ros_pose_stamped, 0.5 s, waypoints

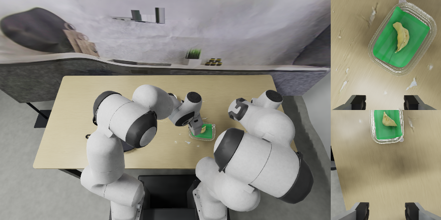R 309 -430 207, 0 1 -100, 97 -25 0, 42. L 367 -121 114, 0 1 -100, -92 -40 0, 43. Camera -121 5 1142, 49 1 -87, -1 -100 -1
right_pose: {position: {x: 0.3095, y: -0.4300, z: 0.2068}, orientation: {x: -0.792, y: -0.611, z: -0.003, w: 0.002}}
right_gripper: {position: 0.0417}
left_pose: {position: {x: 0.3675, y: -0.1205, z: 0.1144}, orientation: {x: -0.837, y: 0.548, z: 0.005, w: 0.003}}
left_gripper: {position: 0.0428}

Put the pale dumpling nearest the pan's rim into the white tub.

right_pose: {position: {x: 0.3095, y: -0.4299, z: 0.2068}, orientation: {x: -0.791, y: -0.612, z: -0.004, w: 0.002}}
right_gripper: {position: 0.0439}
left_pose: {position: {x: 0.3658, y: 0.0611, z: 0.1140}, orientation: {x: -0.818, y: 0.575, z: 0.002, w: -0.002}}
left_gripper: {position: 0.0443}
